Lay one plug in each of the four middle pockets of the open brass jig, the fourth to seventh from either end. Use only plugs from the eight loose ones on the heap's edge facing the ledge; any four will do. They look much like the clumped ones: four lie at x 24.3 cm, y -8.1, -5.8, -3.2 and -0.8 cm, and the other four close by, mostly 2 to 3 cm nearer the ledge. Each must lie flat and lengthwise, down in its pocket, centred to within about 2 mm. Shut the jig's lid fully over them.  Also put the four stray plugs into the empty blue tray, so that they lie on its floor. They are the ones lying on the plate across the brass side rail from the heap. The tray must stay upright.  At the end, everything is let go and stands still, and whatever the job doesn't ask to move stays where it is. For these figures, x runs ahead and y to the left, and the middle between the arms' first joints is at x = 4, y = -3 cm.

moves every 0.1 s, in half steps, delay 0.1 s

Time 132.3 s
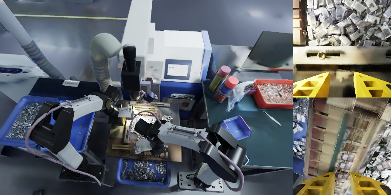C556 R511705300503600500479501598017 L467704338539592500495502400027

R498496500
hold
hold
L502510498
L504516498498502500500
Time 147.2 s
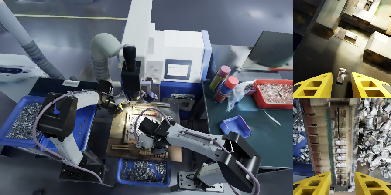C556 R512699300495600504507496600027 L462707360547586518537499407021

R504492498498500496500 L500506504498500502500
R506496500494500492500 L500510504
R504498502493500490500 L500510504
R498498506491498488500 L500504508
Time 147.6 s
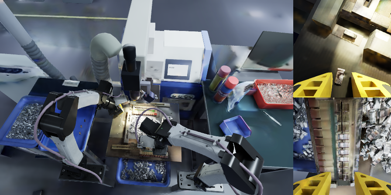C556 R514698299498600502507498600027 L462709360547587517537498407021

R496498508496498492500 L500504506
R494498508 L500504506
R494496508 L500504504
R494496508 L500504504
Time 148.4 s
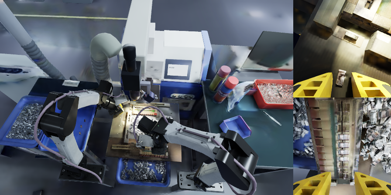C556 R513698299501600500506500600027 L462709360547586517537499407021

L498504502
L496504500
L496504500
L496504500
L496504500
L496504500498498502485
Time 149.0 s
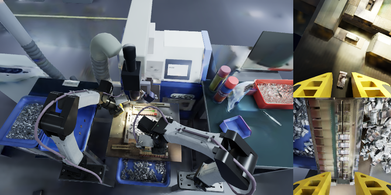C556 R513698299501600500506500600027 L463709360547586518537499407021

L496504500498500502485
L498504496498500502494
L498504496
L498504496
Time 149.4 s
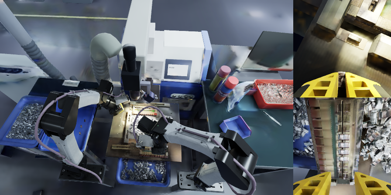C556 R513698299501600500506500600027 L463709361547586518537499407007

L496504496
L498504496
L498504496
L494466496508500500500
L490430497520500497500
L490432499522500495500
L496436506520500493500
L500454508516502493500
L500464506512502493500
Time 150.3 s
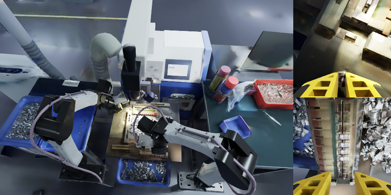C556 R513698299501600500506500600027 L461705360546586521538503407007

L500464506512502493500
L500464506512502493500
L502468506510502493500
L502476504508502494500
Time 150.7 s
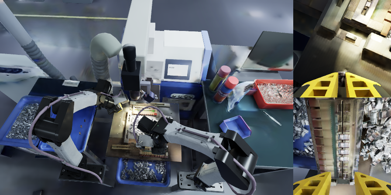C556 R513698299501600500506500600027 L462702360546585524537506407007

L502488502504500496500
L500494502
hold
hold
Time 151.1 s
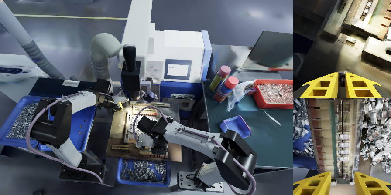C556 R513698299501600500506500600027 L462701360548584525536506407007

hold
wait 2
L483496487
L465494472
L446492459
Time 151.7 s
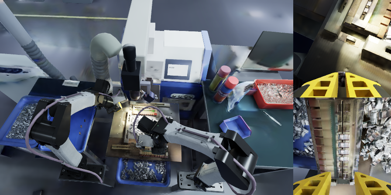C556 R513698299501600500506500600027 L459700359548584526538507408007

L437494449
L439498445498506500500
L439502445496508504500
L437504445494508508500
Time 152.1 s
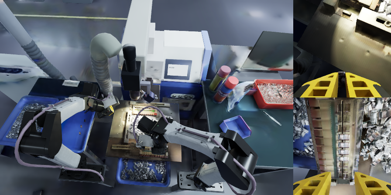C556 R513698299501600500506500600027 L448698351547584526540505409007

L437506447495508510500
L435510451495508512500
L433514451493508514500
L431518449493508516500
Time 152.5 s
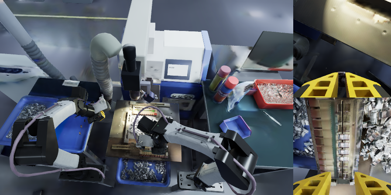C556 R513698299501600500506500600027 L436699342544587522540503409007

L427520450493510518500
L423522448491510520500
L423522448489510521500
L423522448489510521500
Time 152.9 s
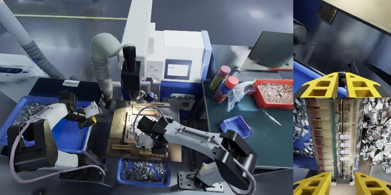C556 R513698299501600500506500600027 L424700335538591519540502409007

L423522446489510521500
L423522446489510521500
L425530446487510521500
L427536446485510523500
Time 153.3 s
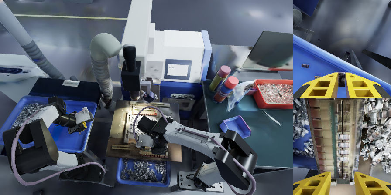C556 R513698299501600500506500600027 L412703328530594516541503409007

L431542443481510521500
L441562451483510515500
L452580460484510509500
L464586466486510503500
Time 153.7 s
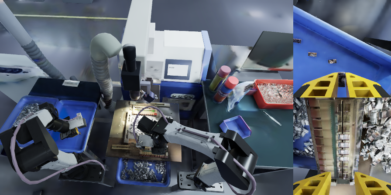C556 R513698299501600500506500600027 L401710323522597513540503408007

L476578471486508501500
L487570477488508501500
L495548480490506499500
L501530480488506499500
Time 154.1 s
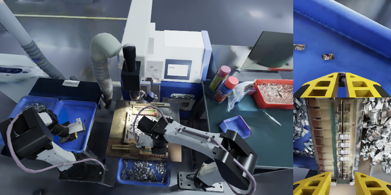C556 R513698299501600500506500600027 L398720321522597511538502408007

L501516484490504499520
L501514486492504500520
L501514486492504500511
L501514486490502499500
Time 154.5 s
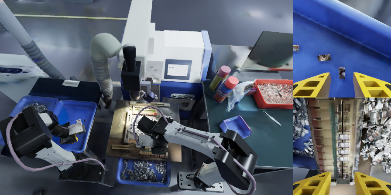C556 R513698299501600500506500600027 L398721321522597510537501407026

L501512488492502498500
L500506492
hold
hold
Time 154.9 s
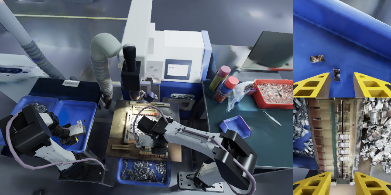C556 R513698299501600500506500600027 L398722319523597507536498407026

L500454500511500509500
L500410502523500519500
L498418504523500517500
L496456508515500511500
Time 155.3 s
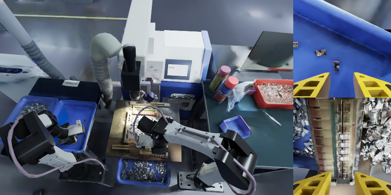C556 R513698299501600500506500600027 L397712320514598516536510407026

L506494498
L506498496
L506498496
L506498496
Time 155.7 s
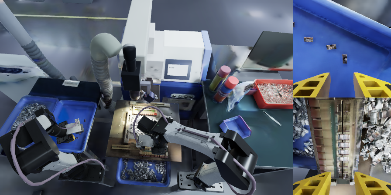C556 R513698299501600500506500600027 L397711320514598517536511407026

L506498498
L504498500
L502498500
hold
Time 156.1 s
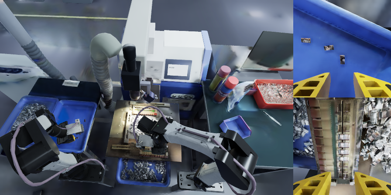C556 R513698299501600500506500600027 L397711320514598516536510407026

hold
hold
hold
hold
R488502501498500498507 L510476497500504494474
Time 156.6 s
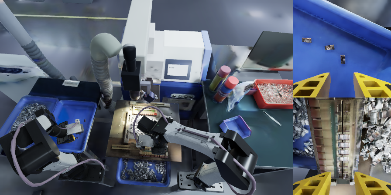C556 R513698299501600500506500600027 L397711320514598517536511407026

R476502501498500496507 L520454495497508490474
R462502504500502494500 L522428507503514488492
R454500500502502494500 L515412525509516489500
R450498501502502492500 L520406529511520487500
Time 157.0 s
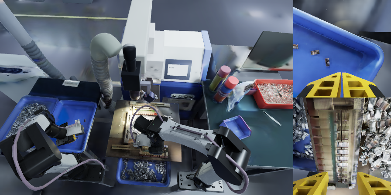C556 R509698300504600498505501600033 L403703314524597508534499406000

R466498502502504494500 L512434529514516491500
R462500502502504494500 L520438533513518489500
R456500500502504492500 L533430526509520486500
R444502501501502490500 L544418530509522484500
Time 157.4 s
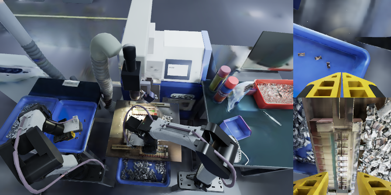C556 R502698300509600498506502600033 L408693314532595504526495404000

R460502500502502494500 L528438533513516489500
R460502502502502494500 L536444534513514487500
R454500500502502492500 L550442531511514483500
R442502501502502492500 L562434537513516479500
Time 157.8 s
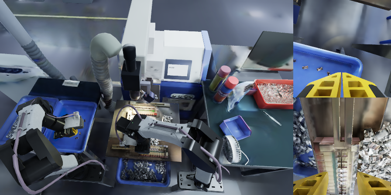C556 R495698301514599497506502600033 L415685315540592500517493402000

R458504498502502494500 L544448536513508483500
R460506500502504492500 L552454537513506481500
R456506500501502490500 L564456537511508479500
R444510501503502490500 L580450540509510478500
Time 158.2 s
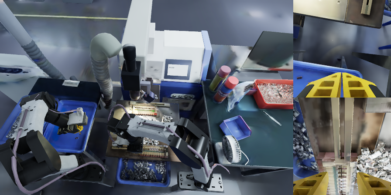C556 R488699302519598497506502600033 L424679318548588499508494401000

R460508498502502494500 L558458535509504482500
R478520495502502496500 L562460537507502480500
R492532494 L570462536507504478500
R496546492500502494500 L586458542507506476500
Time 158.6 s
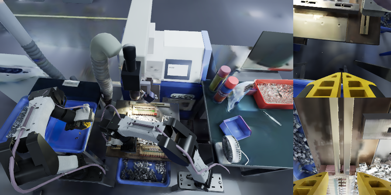C556 R483701302522598497506502600033 L434675320554584497502495400000

R498540492500500494500 L564466539505502480500
R503534490500500494500 L562466539503500480500
R503528490 L562468541503502480500
R505526490 L564468541505504480500
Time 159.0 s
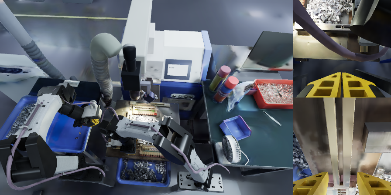C556 R482704302522598497507502600033 L444671323560580495497495400000

R509526488 L558470537503502480500
R507526488 L550472533503502482500
R507524488 L535476528503500486500
R507520490 L532476528503500488500
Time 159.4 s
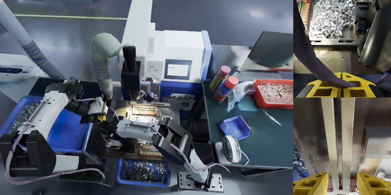C556 R482706302522598497507502600033 L451670325565576493495495400000

R505516490 L530478529505500488500
R504514492 L532478528505502488500
R502514492502500498500 L529480527503502488500
R498512494 L529480527503502488500
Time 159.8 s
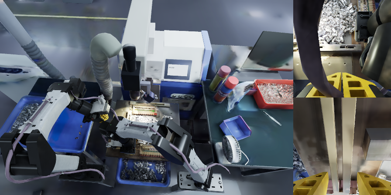C556 R482706302523597497507502600033 L454669325567574493494495400000

R500508494 L529478527505502488500
R500508492 L527478527505502490500
R500508492 L521480525506500492500
R498508492 L517484523506500492500
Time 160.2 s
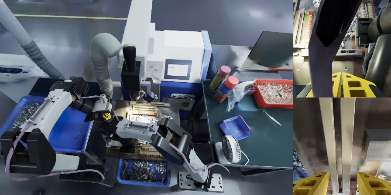C556 R482706302522597497507501600033 L456668326568573492493496400000

R498508492 L513484521506500492500
R498508494 L513484521506502492500
R500508494 L513486519504502494500
R502508498 L511486521506502494500
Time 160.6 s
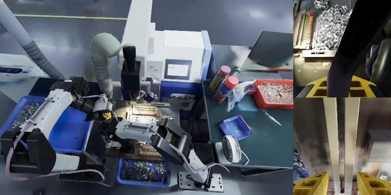C556 R482707302523597497507501600033 L456667327569572493493496400000

R502506498 L509488516504500494500
R502504498 L507492510
R504504498 L504496506
R504504498 L502498504
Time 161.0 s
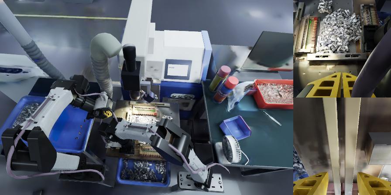C556 R482707302523597498507501600033 L458666329571570494493498400000

R504502500
hold
hold
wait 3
R500500500500500500476
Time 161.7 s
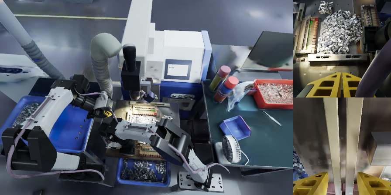C556 R482707301523597498507501600033 L458666329571570494493498400000

R500500500500500502476
R500500500500500502489
R500500498498500500492
R500500498498500500491
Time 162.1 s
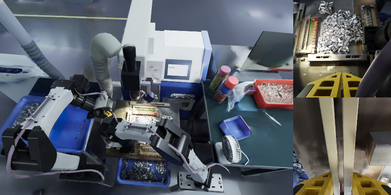C556 R482707302523597498507500600019 L458666329571570494493498400000

R500500498498500500491
hold
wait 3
R500492504501502510490
R498484508503502520490
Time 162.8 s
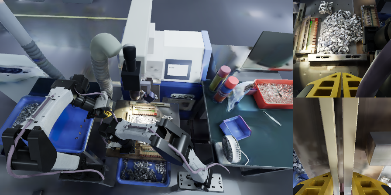C556 R482707302523597498507500600019 L458666329571570494493498400000

R498480506502502530490
R498480502500502534490
R498478502500502538490
R500478502500500538490
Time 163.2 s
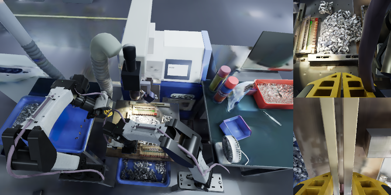C556 R482706302505600500506499600019 L458666329571570494493498400000

R502476502500500540490
R502476502500500542490
R504476502500500544490
R504476500500500546490
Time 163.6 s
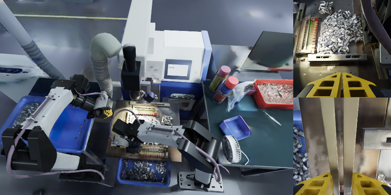C556 R482703302481598501506500600019 L458666329571570494493498400000

R506478500500500546490
R508480500500500546490
R508480498500500544490
R510482497500498542490
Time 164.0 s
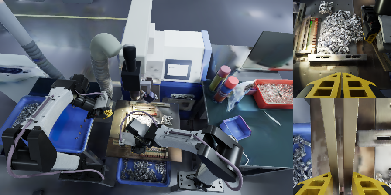C556 R482701302455589504508500600019 L458666329571570494493498400000

R510486495500498540490
R510486495500498540490
R512490493498496536490
R512492493498496532490
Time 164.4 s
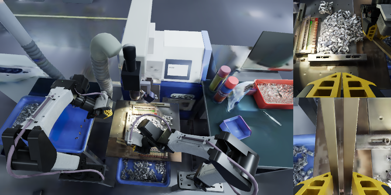C556 R483699302435576505508500600019 L458666329571570494493498400000

R512494491497496528490
R512496491497496526490
R510498491497498516490
R508500492494498506490
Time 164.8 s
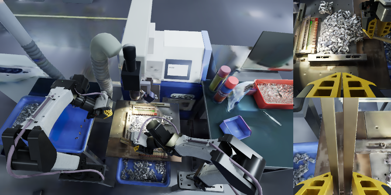C556 R484698302424564505507500600019 L458666329571570494493498400000

R506502494
R506502494
R506502494
R506502494
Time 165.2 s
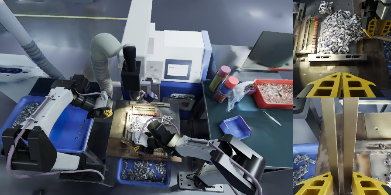C556 R484698302423564505506500600019 L458666329571570494493498400000

R506502494
R504502494
R504502496
R504502496
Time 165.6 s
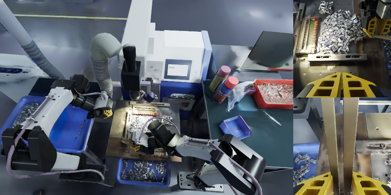C556 R484698301423564504506500600019 L458666329571570494493498400000

R502502496
hold
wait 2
L505512478500502496500
L510524455500506492500
